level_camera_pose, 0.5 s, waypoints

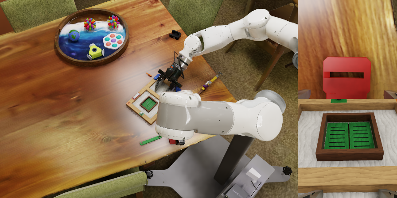R 51 1187 743, -58 53 -62, -73 0 68, 43. L 118 1166 490, -4 100 -1, 18 0 -98, 57. Camera 1204, 0 86 51, 100 0 0
R513797436442553438427500568043 L529792373496600499518500402057

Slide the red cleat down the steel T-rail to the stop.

R513797436442553438427500568044 L530793373494600498518499402058
